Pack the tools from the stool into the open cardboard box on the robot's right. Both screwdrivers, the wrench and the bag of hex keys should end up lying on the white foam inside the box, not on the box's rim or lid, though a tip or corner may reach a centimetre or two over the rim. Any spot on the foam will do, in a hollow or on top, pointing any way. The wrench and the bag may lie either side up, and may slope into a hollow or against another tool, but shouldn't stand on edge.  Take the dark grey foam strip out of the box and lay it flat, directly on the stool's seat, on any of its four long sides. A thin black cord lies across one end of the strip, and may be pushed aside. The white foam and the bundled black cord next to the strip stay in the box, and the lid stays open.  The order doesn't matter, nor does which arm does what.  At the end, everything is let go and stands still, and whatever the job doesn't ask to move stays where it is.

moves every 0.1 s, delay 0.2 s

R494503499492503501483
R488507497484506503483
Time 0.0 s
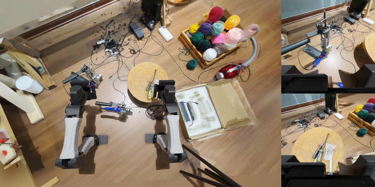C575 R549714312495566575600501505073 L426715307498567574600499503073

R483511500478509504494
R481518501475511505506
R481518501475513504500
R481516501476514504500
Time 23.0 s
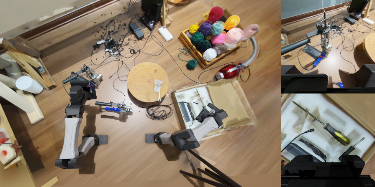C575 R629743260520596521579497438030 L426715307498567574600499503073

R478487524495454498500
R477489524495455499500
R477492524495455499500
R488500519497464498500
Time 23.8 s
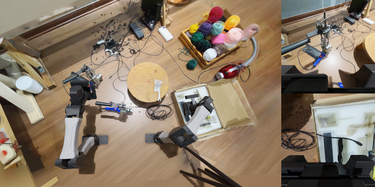C575 R610743272494599513598503519050 L426715307498567574600499503073

R503501502500496498500
R503500502500497498500
R503500502500497498500
R503500502500497498500
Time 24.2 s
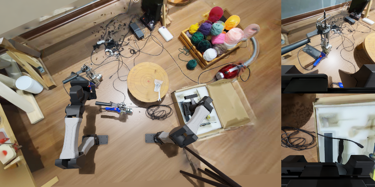C575 R610744272494599512597503523050 L426715307498567574600499503073

R502500501
hold
hold
hold
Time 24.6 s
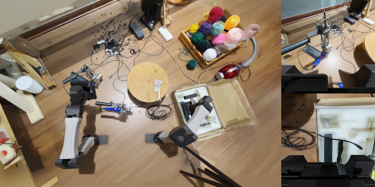C575 R610744273495599513597502526050 L426715307498567574600499503073

hold
R503506501
R505512502
R503519502
R500522501
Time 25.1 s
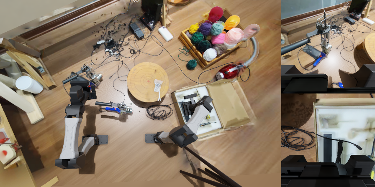C575 R611745274496599513596501526050 L426715307498567574600499503073

R499519500
R498514500
R498507500
R498504500
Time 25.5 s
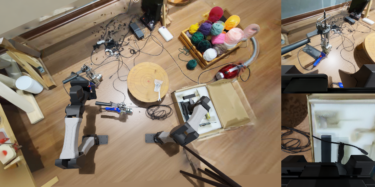C575 R612752274496599513596501527050 L426715307498567574600499503073

R499504499
R499504499
R498504500
R499504500
R499504499
R498504499
R498504499500501501460
R498503499500501501460
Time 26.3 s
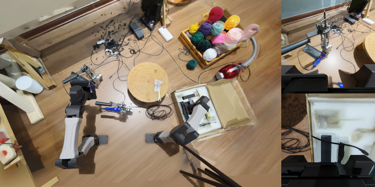C575 R612752274496599512596500527050 L426715307498567574600499503073

R497504499500500503464
R499504500500500502472
R499504500500500502472
R499504500500500502472
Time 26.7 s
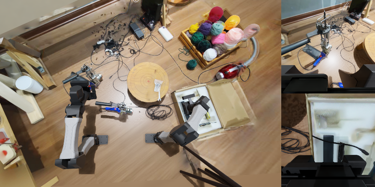C575 R612752274497599512596500527028 L426715307498567574600499503073

R499504500
R499503500
R499503500
R498504500
R499499500
R500494500
R500485503489500499490
R501476506479500495490
R505474505478500492490
R508476499482501490490
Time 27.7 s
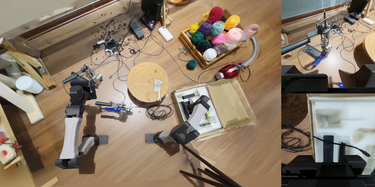C575 R611751274494600506596504528028 L426715307498567574600499503073

R513479483490503492490
R516480470494503493490
R517476465498502493490
R517470461499502493490
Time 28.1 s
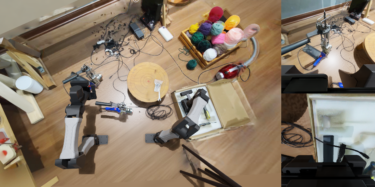C575 R611747274498599489596505529028 L426715307498567574600499503073

R512454472503501491490
R508442487508500489490
R500437502512500488490
R495436512515500487490
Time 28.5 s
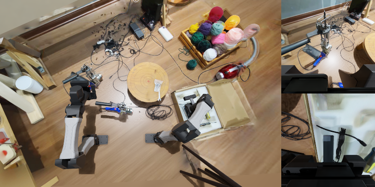C575 R614741264499599486597504526028 L426715307498567574600499503073

R475448521516501491490
R457459531517502494490
R441467539518504498490
R433470541519506501490
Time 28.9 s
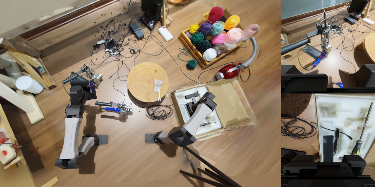C575 R611727268508600495596493528028 L426715307498567574600499503073

R429472540518508503490
R427472539516508505490
R427473539515509506490
R428474540514510506490
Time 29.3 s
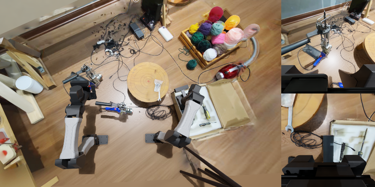C575 R590723282507599507595491530028 L426715307498567574600499503073

R429479540512510507490
R429484541510510508490
R430489541508510508490
R430489543508510508490
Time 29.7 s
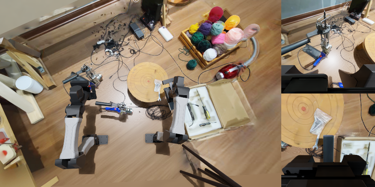C575 R566719295503598518596493528028 L426715307498567574600499503073

R433489541508509507490
R435489540508509507490
R448496532504508505490
R460504525501507504490
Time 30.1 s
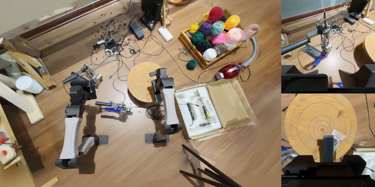C575 R546720308498598521597497526028 L426715307498567574600499503073

R478511514497507502490
R488513506495505500490
R494509503496504500490
R496505501497503500490
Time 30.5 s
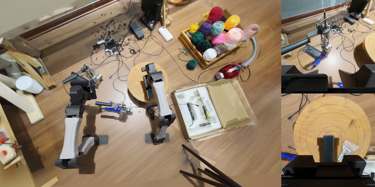C575 R531725317496598519598500522028 L426715307498567574600499503073

R497499501
R497498501499502500490
R497498500499502500527
R497497500500502500527
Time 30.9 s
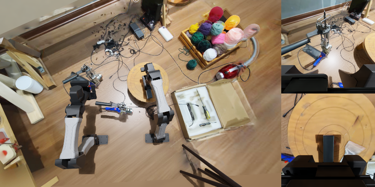C575 R530730317497599513598500520028 L426715307498567574600499503073

R497496500500502500524
R498496500
R498494500
R498492500
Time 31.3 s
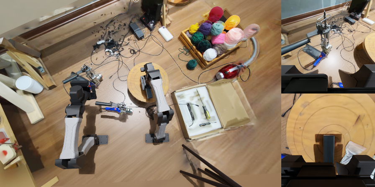C575 R530731317498599512598500520055 L426715307498567574600499503073

R498491501
R498493502
R499495501
R500497500
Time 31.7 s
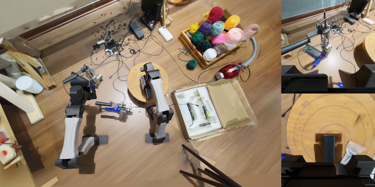C575 R530731317498599512598500519054 L426715307498567574600499503073

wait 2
R500488501505500501500
R500476502509500502500
R505462504514503504500
R509448505518507505500
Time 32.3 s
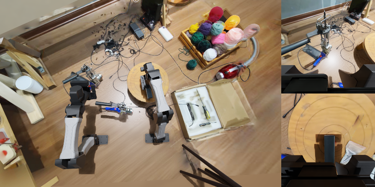C575 R529730317497599513598500518054 L426715307498567574600499503073

R529457506515518504514
R548474507509528503514
R557500506500531502506
R553517506494529501500
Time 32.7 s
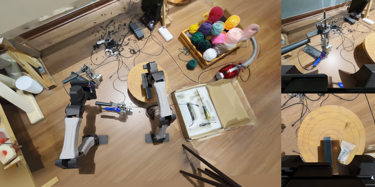C575 R533719319495597525599502510065 L426715307498567574600499503073

R533524502492519500500
R517531500489511500500
R508526498491506500500
R504519497493503500500
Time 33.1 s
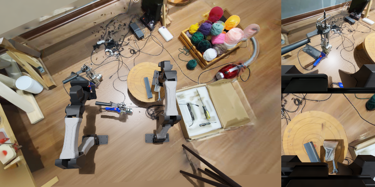C575 R548721322501597524598503482067 L426715307498567574600499503073

R504511496495502500500
R504509496496501500500
R504509497497501500500
R503509498497501500500
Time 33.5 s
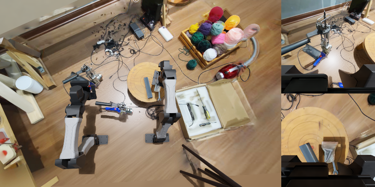C575 R548724322502598520598503479067 L426715307498567574600499503073

R503508498
R503505500
R502504500
R502503500
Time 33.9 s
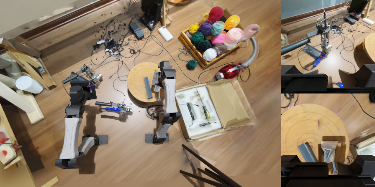C575 R548726321502598518598502479067 L426715307498567574600499503073

hold
hold
hold
hold
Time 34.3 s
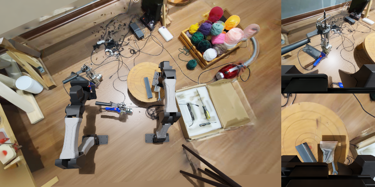C575 R549727321502599517598502479067 L426715307498567574600499503073

R501504501499500500500
R502509501497500500500
R502515501496500500500
R501519501495500500500
R501519501496499500500
R500518501497499500500
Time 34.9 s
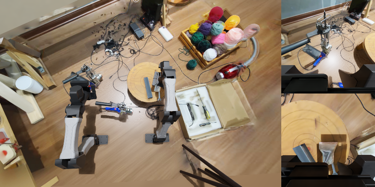C575 R549729321502599515598501478067 L426715307498567574600499503073

R500513501
R500510500497499500500
R500506500
R500503500
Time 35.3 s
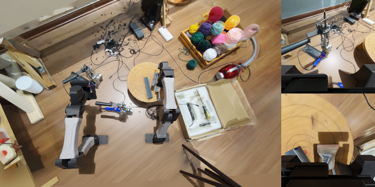C575 R550735322502599512598500478067 L426715307498567574600499503073

R500503500
R500503500
R500503500
R500503500
R500503500
R500503500
R500503500499499500460
R500503500499499500460
R500503500499499500460
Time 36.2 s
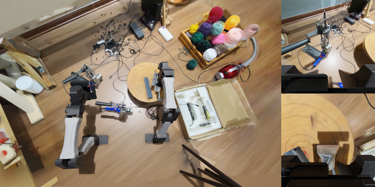C575 R550735322502599511598500478060 L426715307498567574600499503073

R499503500499499500465
R499503500499499500466
R500503500499499500466
R499503500499499500466
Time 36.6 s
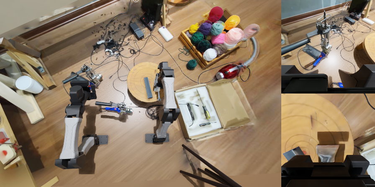C575 R550735322502599511598500478035 L426715307498567574600499503073

R499503500
R499503500
R499502500
R499491501503500500490
R499479501506501500490
R502462502511502501490
R504444503516504501490
R521444501517513501490
R537450496516521501490
R558463489511530501490
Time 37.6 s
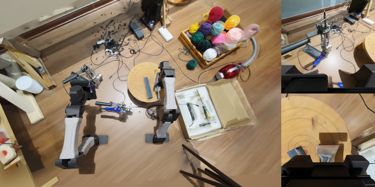C575 R550732322503599513597500478034 L426715307498567574600499503073

R569474485507536501490
R573486482504539501490
R573493480502539501490
R571503480500537501490
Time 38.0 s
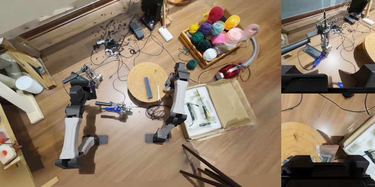C575 R568726321506598520588504452034 L426715307498567574600499503073

R570511482499536501490
R567520485497533502490
R566523488497531501490
R554520494499525500490
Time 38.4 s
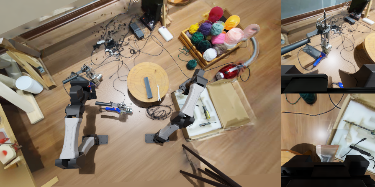C575 R596730313511599512557504418034 L426715307498567574600499503073

R543516497501521498490
R527513502502514498490
R516512504502510498490
R507511504501506498490
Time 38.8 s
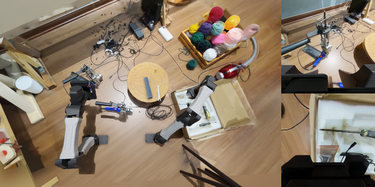C575 R614742309510600503532500405034 L426715307498567574600499503073

R502511501500504499490
R499509499
R499505499
R500500500499502499522
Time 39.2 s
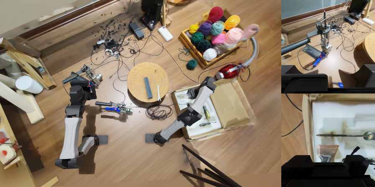C575 R617747310510599503527500404034 L426715307498567574600499503073

R500496500500501499522
R501496500500501499521
R500496502
R500496503
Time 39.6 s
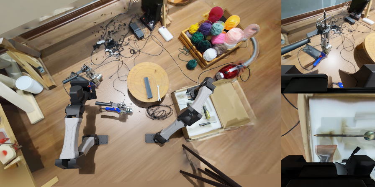C575 R617749309510599501527498404055 L426715307498567574600499503073

R500496503
R500496502
R500496502
R501496502
R501496502
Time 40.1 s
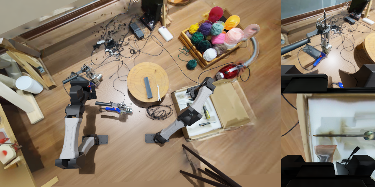C575 R617749309510599501526498403056 L426715307498567574600499503073

R501497501
hold
hold
hold
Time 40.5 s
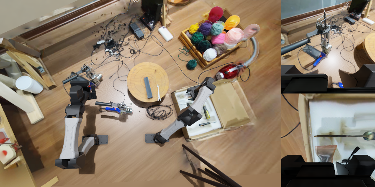C575 R617748310511599502525499403056 L426715307498567574600499503073

R500488500501499498500
R501478501503499497500
R498465503505496496500
R495456503506493495500
R479456504506483495500
R463458505506474495500
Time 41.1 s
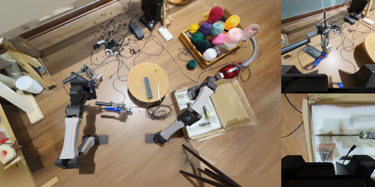C575 R617743309511599503526500403056 L426715307498567574600499503073

R446460504505464496500
R435463499503459497500
R432470496501457498500
R431476494500457498500
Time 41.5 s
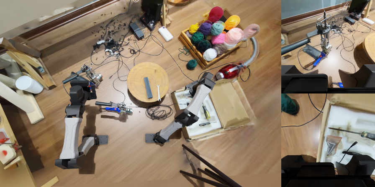C575 R609734312514599509544502410056 L426715307498567574600499503073

R430482494500457499492
R429484493499457499492
R428488493499458500500
R428491493499459500500
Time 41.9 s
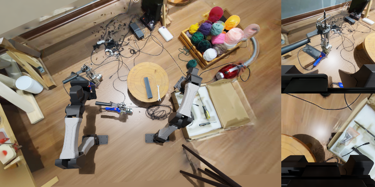C575 R583727314510599514581500442047 L426715307498567574600499503073

R436495492499463500500
R445497491499468500500
R467502491497477500500
R484507491495485501500
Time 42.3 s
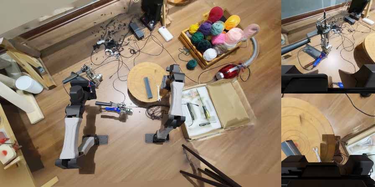C575 R560726314503599514598500480048 L426715307498567574600499503073

R495506491496491500500
R499506493497495500500
R500506493497496500500
R500505494497497500500
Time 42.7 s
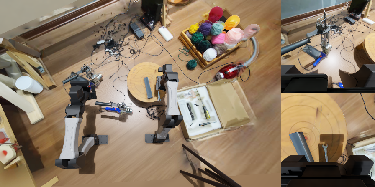C575 R553726314501599513600500495048 L426715307498567574600499503073

R500505494497498500500
R499505494497498501500
R499504495
R499502497
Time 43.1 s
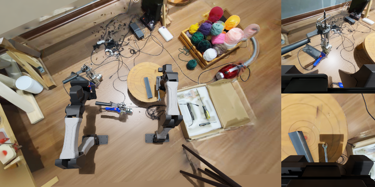C575 R554727313501599512600499496048 L426715307498567574600499503073

hold
hold
hold
hold
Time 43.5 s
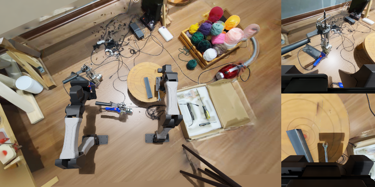C575 R553728312500600510600500498048 L426715307498567574600499503073

R498505498499496499500
R495511497496491499500
R495516498496491499500
R496520502496493499500
R497521503496496500500
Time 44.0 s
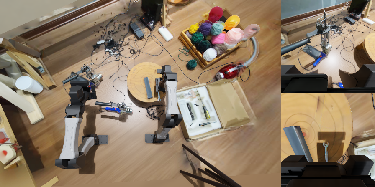C575 R553730311500600506600500502048 L426715307498567574600499503073

R498518505497498500500
R498512505
R498507505
R498505504
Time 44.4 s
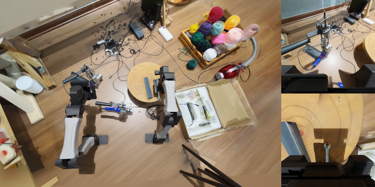C575 R553735310500600502600500505048 L426715307498567574600499503073

R498505504
R498505504
R498505504
R498505504
R498505504
R498504504501499500460
R498504504501499500460
R498504504500499500466
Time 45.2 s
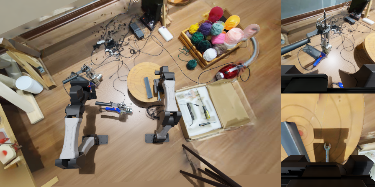C575 R553735310500600502600500506041 L426715307498567574600499503073

R498501503500499500482
R499501503500499499482
R499501503500499499482
R499502503
